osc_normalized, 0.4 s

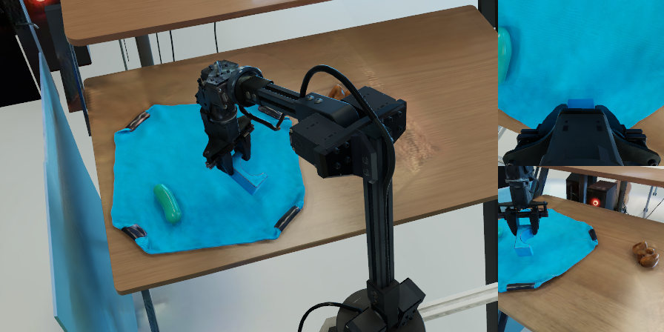R 302 114 63, -12 -9 -99, 60 -80 0, 29. Camera -214 213 733, 59 -14 -79, -23 -97 0

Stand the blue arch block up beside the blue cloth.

[0.071, -0.393, 0.084, 0.376, -0.564, -0.021, 1.00]
